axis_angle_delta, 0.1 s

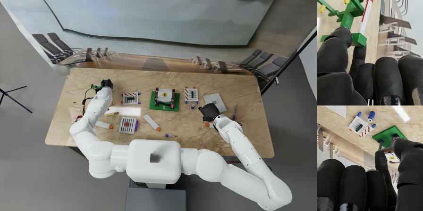R 348 -272 242, 9 44 -89, -97 -17 -18, 23, tips 9 -130 187, 11 -162 188, -3 -130 114, 11 -124 105, 25 -126 96. L 626 453 80, 18 72 -67, 97 -25 -1, 15, tips -9 145 198, -11 157 185, -25 138 99, -4 131 97, 12 130 94. Camera -166 -34 1308, 47 3 -88, 5 -100 -1

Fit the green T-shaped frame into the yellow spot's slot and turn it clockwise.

right position: 0.0 0.0 0.0; rotation: 0.48 0.25 0.84 0.1; gripper: 2.6; thumb: 0.1 -0.1 -0.1; index: 0.0 0.0 0.0; little: 0.0 0.0 0.0
left position: 0.1 0.4 1.8; rotation: 0.19 -0.53 0.83 0.5; gripper: 0.0; thumb: 0.0 0.0 0.0
